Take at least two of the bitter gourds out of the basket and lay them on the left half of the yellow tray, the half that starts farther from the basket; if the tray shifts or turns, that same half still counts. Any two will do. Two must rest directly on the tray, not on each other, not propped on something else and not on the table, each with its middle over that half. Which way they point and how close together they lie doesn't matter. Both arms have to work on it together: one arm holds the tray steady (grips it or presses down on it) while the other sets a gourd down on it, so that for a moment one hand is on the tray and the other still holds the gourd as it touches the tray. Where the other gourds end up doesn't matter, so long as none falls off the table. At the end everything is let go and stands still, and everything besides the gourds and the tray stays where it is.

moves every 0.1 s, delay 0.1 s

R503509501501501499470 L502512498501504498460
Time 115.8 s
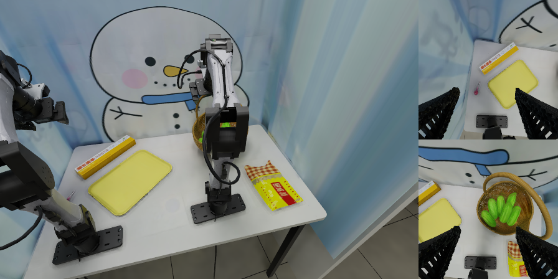C541 R495602424486587547596501528094 L370600383487588547595497532094

R505518503502502499470 L505525496502508497460
R509528505505504497484 L508536494504514495460
R511526508511505497500 L511533495509519495460
R511513510513505497500 L510516501512517497460
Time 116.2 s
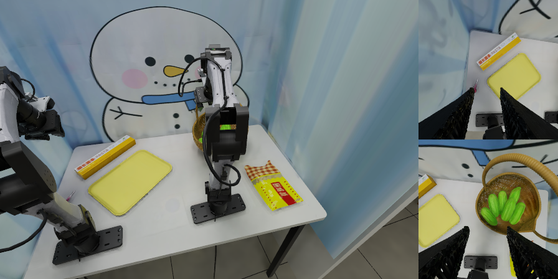C541 R496614422487590542596500527065 L371614379496590543596492526026

R513512515516507496500 L511514505513520497474
R516516519517509495500 L512516506514522496492
R515517516515508495500 L512515503511519496500
R516517517516509495500 L513517502511520495500
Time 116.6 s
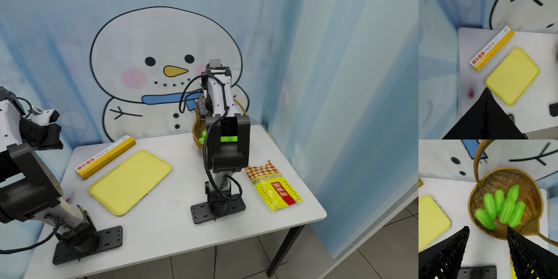C541 R499625422493587549597495523065 L372623378508588547598484513000

R517516521519510495500 L514517502513523495500
R514511517516509496500 L513514502512519495500
R515512519516509495500 L513518501512521494500
R516513522518510495500 L514521502512523493500
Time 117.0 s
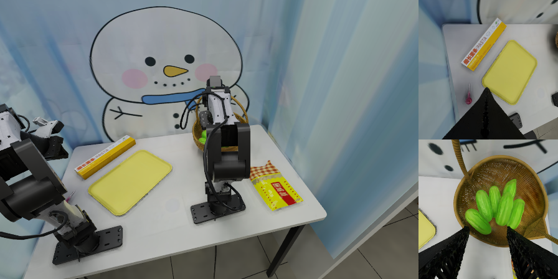C541 R502634425500583556598489517065 L374630377519584551598480496000

R517520519517510495500 L516532499511525490500
R516517518517509496500 L516535498511525490500
R513501520516507497500 L514522500511520493500
R511494520515506498500 L513516501512518494500
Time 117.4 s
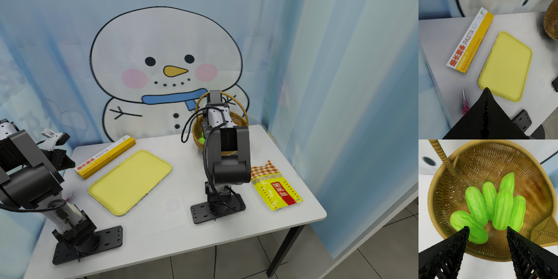C541 R505647426507580560598483511065 L376643375537579549593472476000

R511492519514506498500 L512513501511515494500
R511497514512505498500 L513516499509514493500
R511498510509505499500 L512512499507511493500
R509493510508505499500 L509510499507508494500
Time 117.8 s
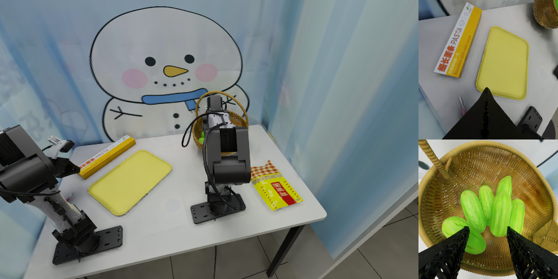C541 R506649428509576565598482508065 L378648375545576547588472461000

R507489510508504499500 L507509499506505494500
R500500500500500500500 L500500500500500500500
R500500500500500500500 L500500500500500500500
hold
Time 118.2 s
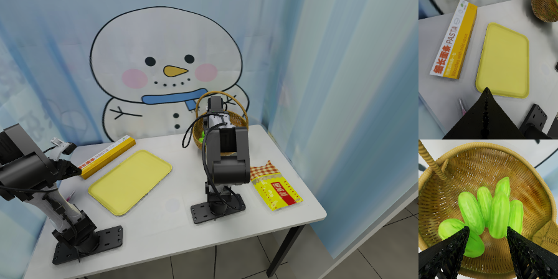C541 R507648429509575566598481507065 L378649375545576546587474459000

L502499500
L502499500
L502498501
R506502507500501500500 L505506502500496499506
R512503514499502500500 L507514503499492499500
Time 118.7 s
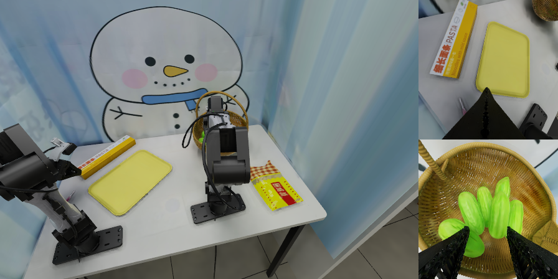C541 R507648429510575566598481507065 L377650375544577546588474459000

R517507521499504499500 L510522503498486498500
R517505528502504499500 L511523504497481498500
R514501533507502499500 L508522505497478499500
R513501535509500499500 L504521507497477499500
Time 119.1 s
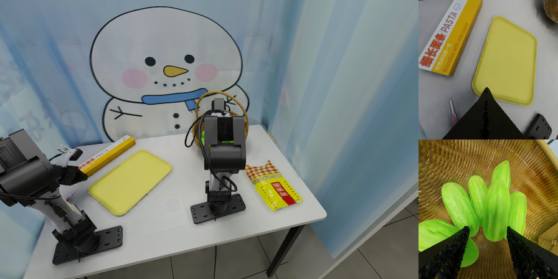C541 R512657431514580558598481503065 L382659374539578549592472473000

R511501533509499499500 L501520507497478500500
R508503529508498500500 L499520507497479499500
R504502524508498500500 L498521507498482500500
R504502519507498500500 L497522507499484500500
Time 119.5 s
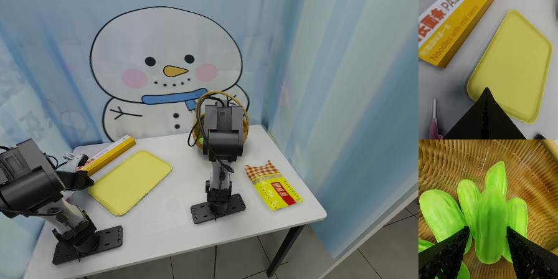C541 R515660438515578561598480502065 L384667375530580551595470492000

R504501513505499500500 L497521506501489501500
R503500508504499500500 L496519506502493501500
R503501505503499500495 L496515506502496501500
R502501504502499500495 L498513505
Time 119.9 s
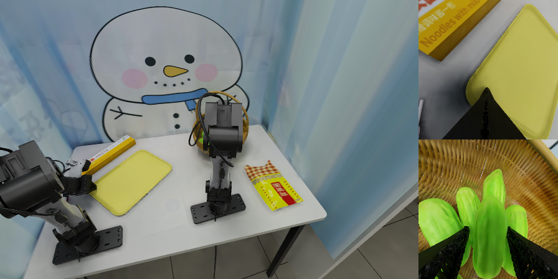C541 R515660440515576563598480502063 L383674375525581553595470500000

R502501504502499500492 L499508504
R501501504502499500492 L501506501
R501501504502499500492 L503506498
R500501503501499501492 L504507497497499499500
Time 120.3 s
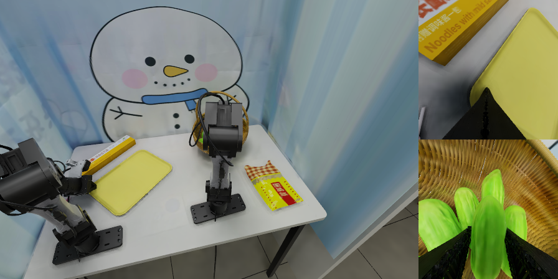C541 R516661441515576564598480502052 L382674377523579556596472500000

R498490500501500501492 L505506496497499498500
R496480497500500500492 L505506496497500498500
R489468494500500500495 L505506495497500498500
R483457492501499499495 L505506495497500498500
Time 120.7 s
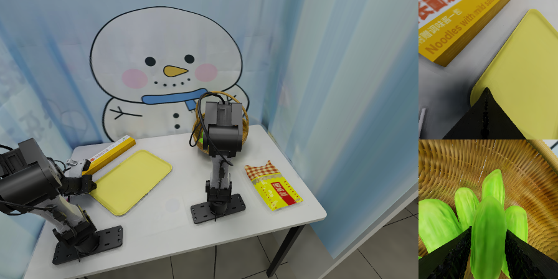C541 R516660440514577563598480503050 L382674377523579557596472500000

R476451491503495496506 L505506495497500498500
R473454488502492493500 L505506495497500498500
R475463483500491491500 L505506495497500498500
R479469483499492491500 L505506495497500498500
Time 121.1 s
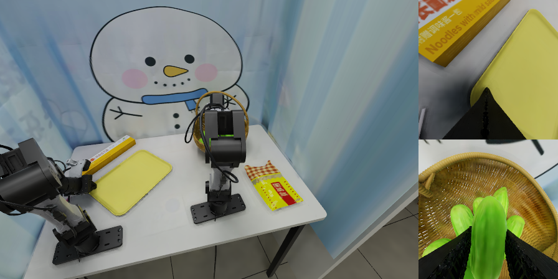C541 R506648438508573567597478512050 L382674378523579557596472500000

R483472484499493491500 L505506495497500498500
R487474486500494492500 L505506495497500498500
R490476488500496493500 L505506495497500498500
R493477489501497494500 L505506495497500498500
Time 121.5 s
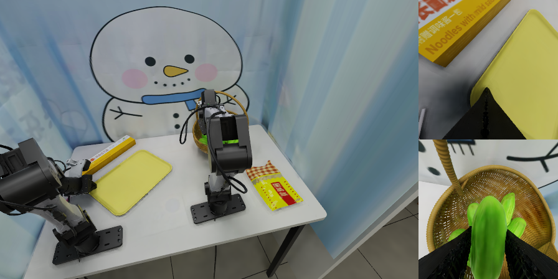C541 R500644435505574567594473522050 L382674378523579557596472501000

R494479491501498494500 L505506494497500498500
R495479492502498495500 L505506494497500498500
R495479493502498495500 L505506494497500498500
R496478493502498495500 L505506494497500498500
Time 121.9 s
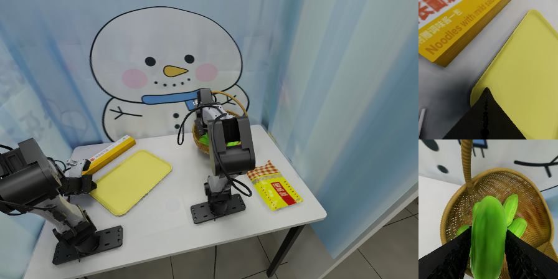C541 R497643433504575566592472526050 L382674378523579557596472501000

R496477494502498495500 L505506494497500498500
R498479495503499496500 L505506494497500498500
R500480495503501496500 L505506494497500498500
R502482495503501497500 L505506494497500498500
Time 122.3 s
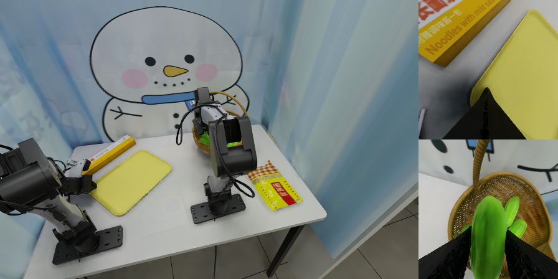C541 R495642432503575566591470529050 L382674378523579557596472501000

R503483496502502497500 L505506494497500498500
R503483497503502497500 L505506494497500498500
R503483497503502497500 L505506494497500498500
R502485498503502498500 L505506494497500498500
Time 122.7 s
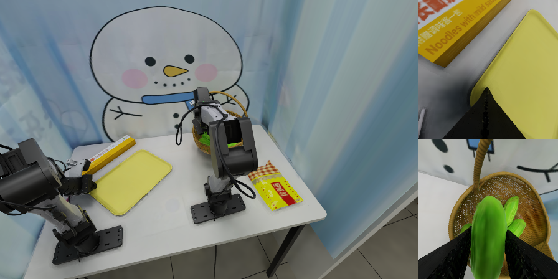C541 R495640432505574567590468528050 L382674378523579557596472500000

R502490498 L505506494497500498500
R502497498 L505506494497500498500
R501501499 L505506494497500498500
L505506494497500498500
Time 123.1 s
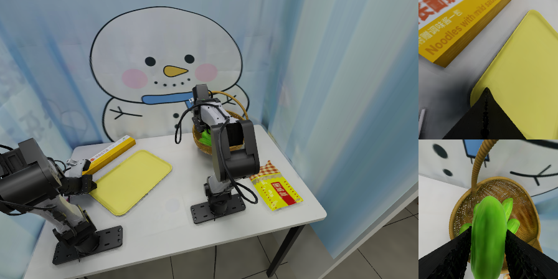C541 R496637431507573568590466527050 L382674378523579557596472500000

L505506494496500498500
L505506494496500498500
L504506494496500498500
R489496492498496501500 L504506494496500498500
R480492483497492500500 L505506494496500498500
R471490474495488499500 L505506494497500498500
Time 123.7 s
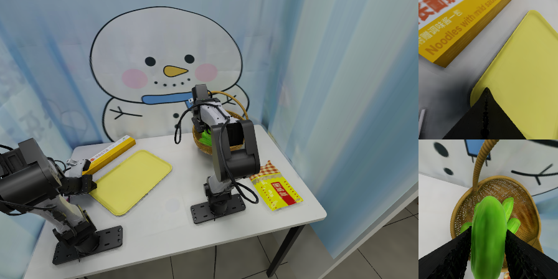C541 R493637430505574567589467531050 L382674378523579557596472500000

R469492468494487499500 L504506494496500498500
R472497466492488498500 L505506494496500498500
R473503465491487497500 L505506494496500498500
R474506466490487496500 L505506494497500498500
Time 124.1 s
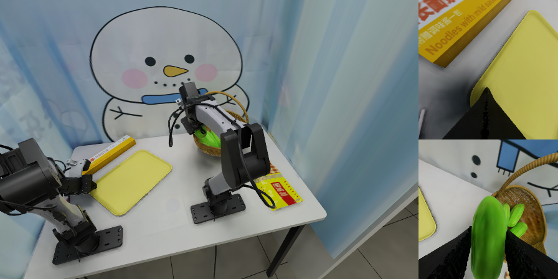C541 R481633421493576564582468547050 L382674378523579557596472501000

R477507469491487497500 L504506494497500498500
R476508470491487497500 L504506494496500498500
R475510469491485497500 L505506494496500498500
R477509473492486498500 L505506494496500498500
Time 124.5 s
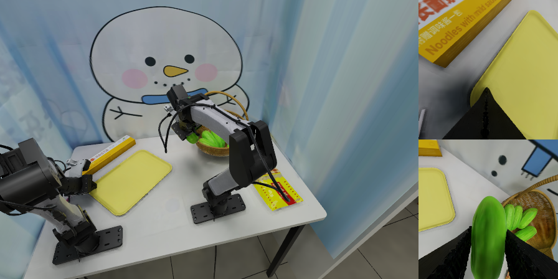C541 R472634411486581557572469562050 L382674378523579557596472500000

R475512473491485498500 L505506494496500498500
R472514471490483498500 L505506494496500499500
R473514474490484498500 L505506494496500499500
R472517473489483498500 L504506493496500499500
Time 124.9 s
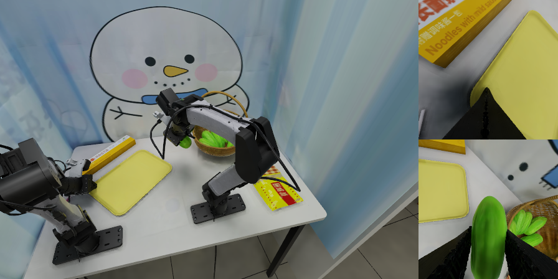C541 R464635404479584551561471574050 L382674378523579557596472500000

R470518472489482498500 L504506493496500498500
R474516474490483498500 L504506493496500498500
R472517472490481498500 L504506493496500498500
R470518471490480498500 L504505494497500499500
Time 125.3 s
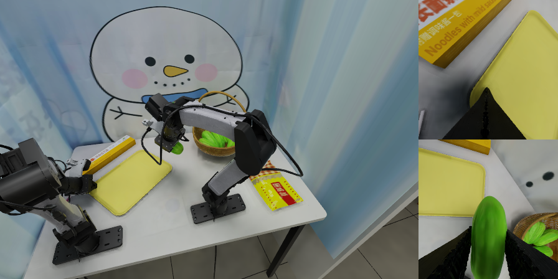C541 R457638397474587542549475583050 L382674378523579557596472500000

R472517474490481498500 L504505494497500498500
R470518474490480499500 L504505494497500498500
R467517473490479500500 L504505494497500498500
R468515475492480501500 L504505494497500498500
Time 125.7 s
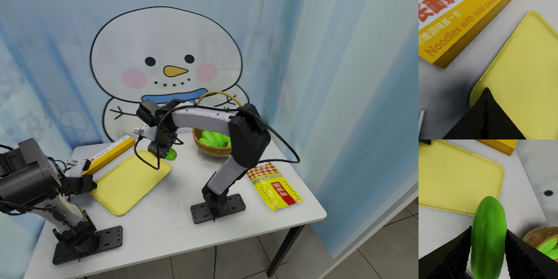C541 R450643390471591530533480592050 L382674378523579557596472500000

R464516474492480502500 L504505494497500498500
R462517474492479502500 L504505494497500498500
R462517475492480502500 L504505494497500498500
R461518474491480502500 L504505494497500498500
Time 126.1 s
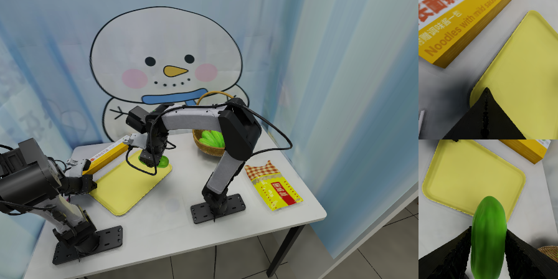C541 R442648382469593519516486598050 L382674378523579557596472500000

R461519473491480503500 L504505494497500498500
R459520471491480503500 L504505494497500499500
R459523469491480503500 L504505494497500499500
R460524469492481503500 L504505494497500498500
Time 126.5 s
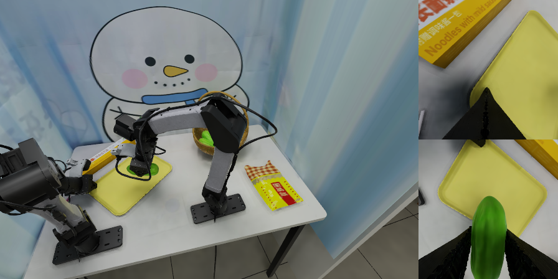C541 R432653375468594508500492600050 L382674378523579557596472500000

R460525470492482503500 L504505494497500498500
R470518477493486503500 L504505494497500498500
R471521479494489503500 L504505494497500498500
R473522479495492503500 L504505494497500498500
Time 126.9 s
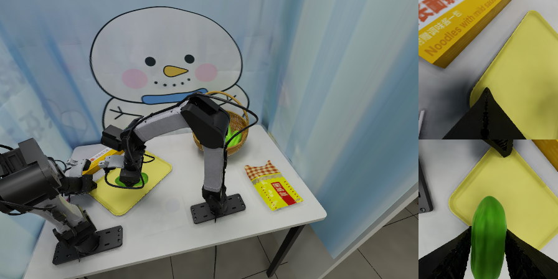C541 R424659369467594500488496599050 L382674378523579557596472500000

R472526478495493502500 L504505494497500498500
R477527481495495502500 L504505494497500498500
R482524486495497502500 L504505494497500498500
R485521489495499503500 L504505494497500499500
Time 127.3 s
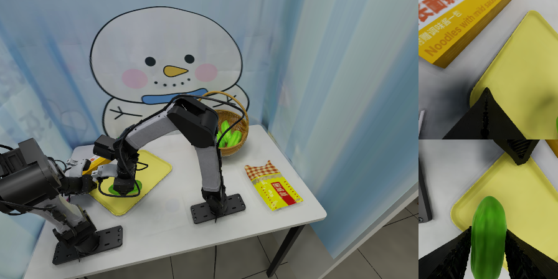C541 R418665365467594498483496598050 L382674378523579557596472500000

R489520489495499502500 L504505494497500498500
R493520489495499501500 L504505494497500498500
R497521491495499499500 L504505494497500498500
R501523492495499498500 L504505494497500498500
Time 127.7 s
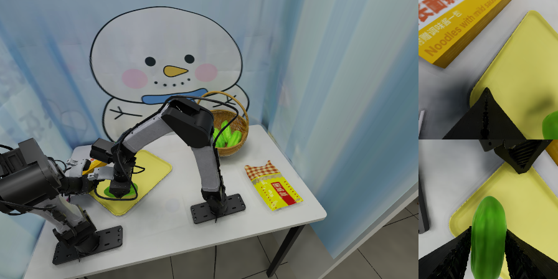C541 R414667364464593499483495598050 L382674378523579557596472500000

R503525492495498498500 L504505494497500499500
R504525492495498498500 L504505494497500499500
R506525492495498497500 L504505494497500498500
R507523492495498497500 L504505494497500498500
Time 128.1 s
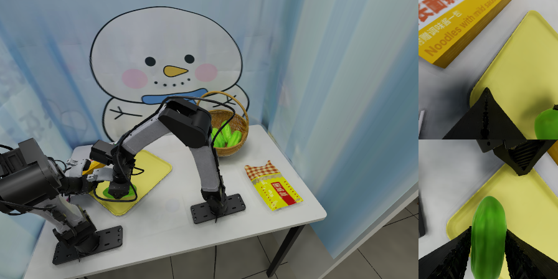C541 R413669364463593499483495598050 L382674378523579557596472500000

R507521491495498497500 L504505494497500498500
R508519491495498497500 L504505494497500498500
R508519491495498497500 L504505494497500498500
R508519491495498496500 L504505494497500498500
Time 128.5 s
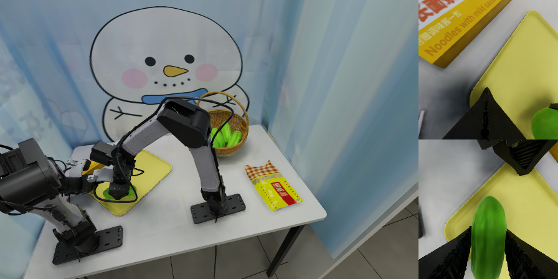C541 R413670364462593499483495598050 L382674378523579557596472500000

R508519491495498496500 L504505494497500498500
R507516492495498497500 L504505494497500498500
R505509494496499498500 L504505494497500499500
R506509495497499498500 L504505494497500499500
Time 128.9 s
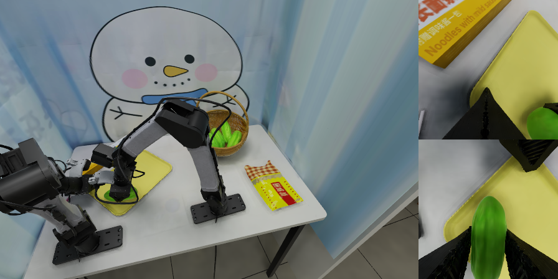C541 R413672363463593497483497598050 L382674378523579557596472500000

R507509496497499497500 L504505494497500498500
R507509496498499497500 L504505494497500498500
R508509496498499496500 L504505494497500498500
R508509497498499496500 L504505494497500498500
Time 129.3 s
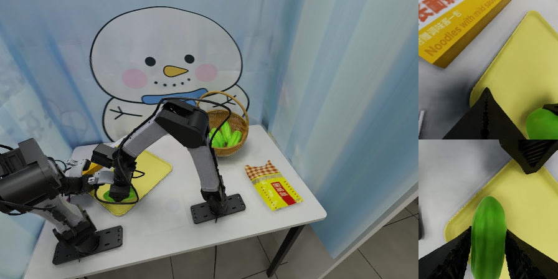C541 R413672363462592496482497598050 L382674378523579557596472500000

R508509497498500496500 L504505494497500498500
R508509497498499496500 L504505494497500498500
R508508497498499496500 L504505494497500498500
R508508497498500496500 L504505494497500498500
R508505497498500496517 L504505494497500498500
R508502497498500496517 L504505494497500499500
R507499498499500497511 L504505494497500499500
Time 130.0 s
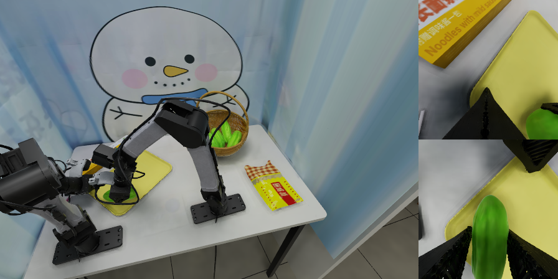C541 R414674362464593494482500598066 L382674378523579557596472500000

R503492501 L504505494497500498500
R503480502 L504505494497500498500
R505469503 L504505494497500498500
R514452510 L504505494497500498500
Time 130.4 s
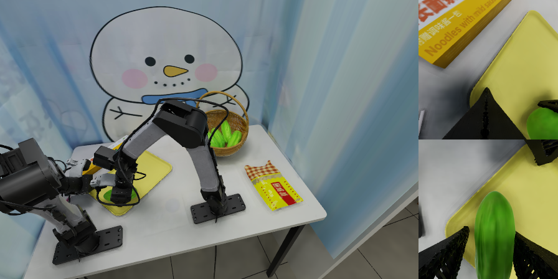C541 R416675361467594492482501598066 L382674378523579557596472500000

R519434517 L504505494497500498500
R528425525504505504500 L504505494497500498500
R539428533505510503500 L504505494497500498500
R545444532506514500500 L504505494497500498500
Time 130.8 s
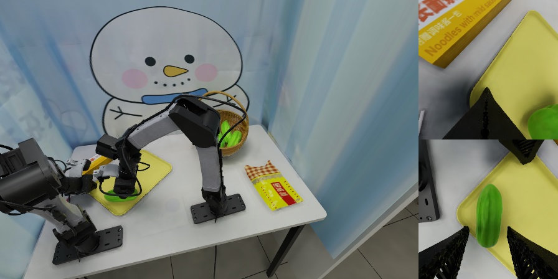C541 R422659366464593494486501599066 L382674378523579557596472500000

R546456530507517498500 L504505494497500499500
R538468525507516497500 L504505494497500499500
R540473526508520496500 L504505494497500498500
R544475529509524495500 L504505494497500498500
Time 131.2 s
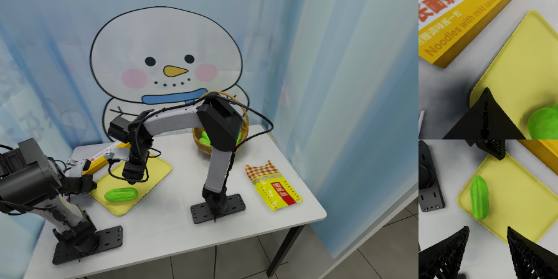C541 R431650371464593499499500600066 L382674378523579557596472500000

R538478526508520496500 L504505494497500498500
R540477527509522496500 L504505494497500498500
R542478528509525496500 L504505494497500498500
R547477531510529495500 L504505494497500498500
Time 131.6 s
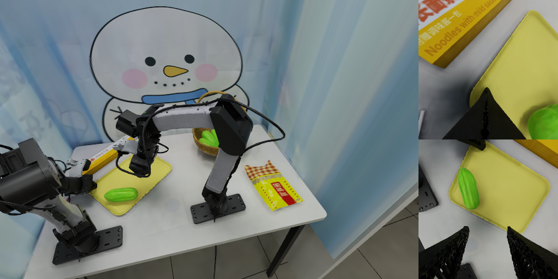C541 R439646376468594508517497598066 L382674378523579557596472500000

R550476532511530496500 L504505494497500498500
R550477531511531495500 L504505494497500498500
R551478531512531495500 L504505494497500499500
R551480530512531494500 L504505494497500499500
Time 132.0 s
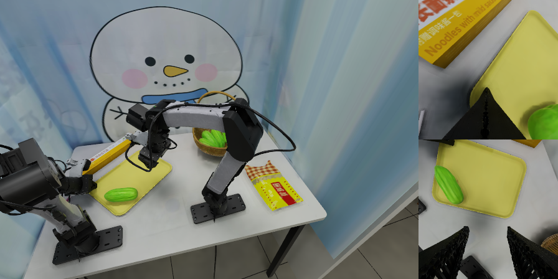C541 R449642383474594521542492590066 L382674378523579557596472500000

R551479530512531495500 L504505494497500498500
R551480529512531495500 L504505494497500498500
R552480528512531495500 L504505494497500498500
R552481527512531494500 L504505494497500498500
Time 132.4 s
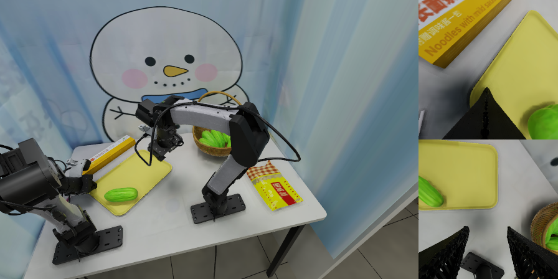C541 R459640390484594531565486575066 L382674378523579557596472500000

R552481527512531494500 L504505494497500498500
R552481527512531494500 L504505494497500498500
R552481526513531494500 L504505494497500498500
R553481525513530493500 L504505494497500498500
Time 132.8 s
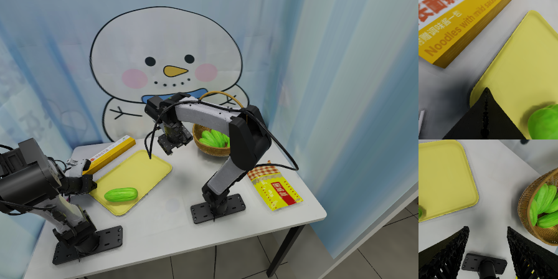C541 R469640397497593538582480554066 L382674378523579557596472500000

R553481525513530493500 L504505494497500498500
R554482524513530493500 L504505494497500499500
R554484524513530492500 L504505494497500499500
R554486523513529491500 L504505494497500498500
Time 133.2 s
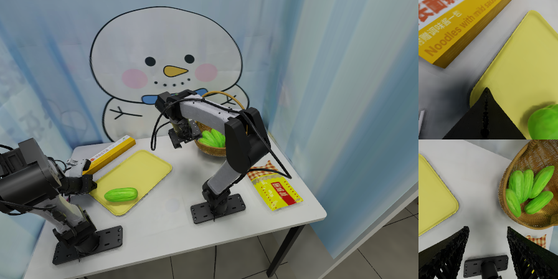C541 R479639404511590542593476528066 L382674378523579557596472500000

R555489523512529490500 L504505494497500498500
R556493524511529490500 L504505494497500498500
R554495526512529490500 L504505494497500498500
R553496528513528490500 L504505494497500498500
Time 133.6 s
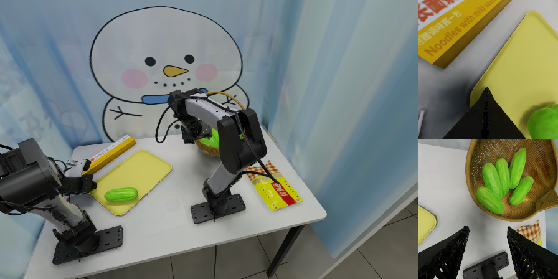C541 R492641410527588539595470501066 L382674378523579557596472500000

R550497529514527490500 L504505494497500498500
R540493524513521491500 L504505494497500498500
R536493522513518491500 L504505494497500498500
R533492520512515491500 L504505494497500498500
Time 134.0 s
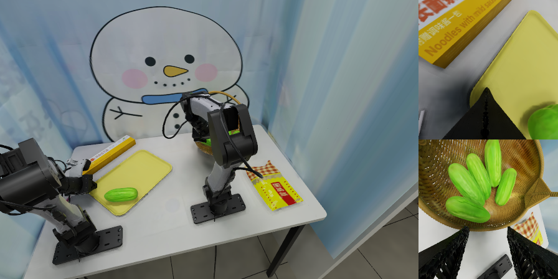C541 R502645416538585535592467480066 L382674378523579557596472500000

R534493519511515491500 L504505494497500499500
R531492517510513491500 L504506493497500499500
R527490515510511491500 L504505494497500498500
R525489513509510491500 L504505494497500498500
